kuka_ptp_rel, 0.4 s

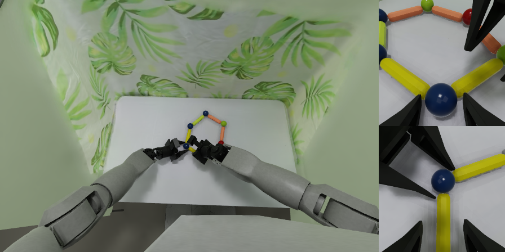R joints -16 -26 67 76 -24 -27 5, 417 40 50, 30 48 -83, 84 -54 -1, 45. L joints 14 29 -60 -50 24 -29 30, 446 98 19, 35 -83 -43, -92 -39 0, 46. Torso joints -50. Base. Head 0 66. Camera 159 63 984, 39 1 -92, 0 -100 -1

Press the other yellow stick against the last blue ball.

R: PTP_REL {A1 1.56, A2 -4.98, A3 -1.30, A4 8.96, A5 -1.33, A6 -4.21, A7 -1.30}
R: GRIP(46.5)
L: GRIP(46.9)
